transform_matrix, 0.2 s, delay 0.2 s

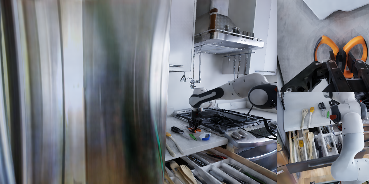R 791 -62 22, 10 -2 -99, -7 100 -3, 26. Camera -43 724 427, 94 -33 -10, -33 -94 2
matrix: -0.992 -0.071 0.100 0.791 -0.073 0.997 -0.020 -0.062 -0.098 -0.027 -0.995 0.022; gripper: 0.026

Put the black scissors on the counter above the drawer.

matrix: -0.991 -0.072 0.108 0.797 -0.073 0.997 -0.005 -0.054 -0.108 -0.013 -0.994 0.016; gripper: 0.041
